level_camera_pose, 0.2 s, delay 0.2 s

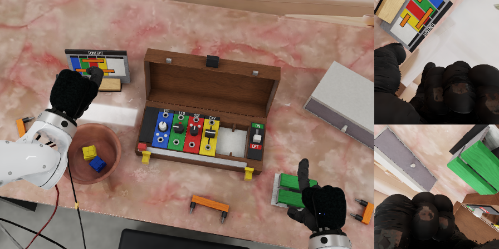R 301 864 183, -8 90 43, -20 40 -89, 89, tips -30 -91 204, -25 -208 201, 8 -122 129, 21 -120 123, 31 -118 111. L -245 771 424, 11 84 53, 17 -55 82, 42, tips -14 116 191, -13 173 194, -1 122 126, 9 123 120, 18 125 101. Camera 957, 0 93 38, 100 0 0
R575716296492590543480540411089t500500500i500500500m500500500r500500500l500500500 L439693356511584553517445582042t500500500i500500500m500500500r500500500l500500500

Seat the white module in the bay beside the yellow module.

R575723296492590543480541411091 L439693356511584553517446582041
